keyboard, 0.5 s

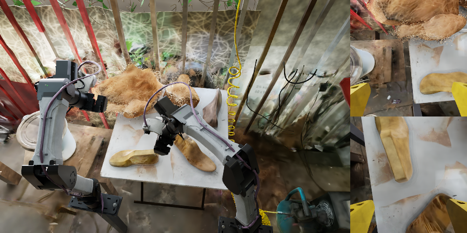R -58 860 473, -39 92 10, 20 -2 98, 85. L -324 725 557, 9 89 46, 98 -1 -18, 94. Camera 1028, 0 82 57, 100 0 0

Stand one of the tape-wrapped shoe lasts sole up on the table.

R> a35 f31 w3 q7 x1
